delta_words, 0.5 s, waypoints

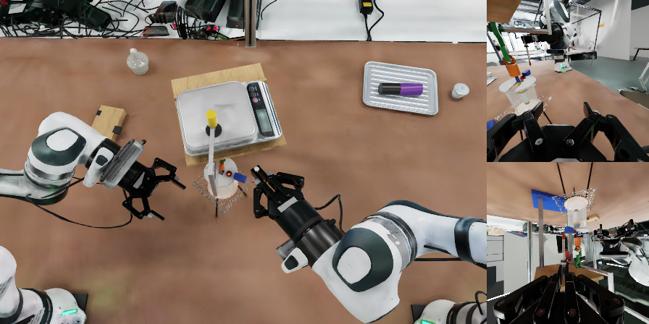R 25 691 291, -57 18 80, -82 -2 -58, 9. L -177 820 262, 81 34 -47, -50 0 -87, 88. Camera 1023, -1 91 42, 100 1 0

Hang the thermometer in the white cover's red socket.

R left 25 up 4 near 6 ccw 3 tipleft 2 close 9 L right 0 tipaway 0 close 1
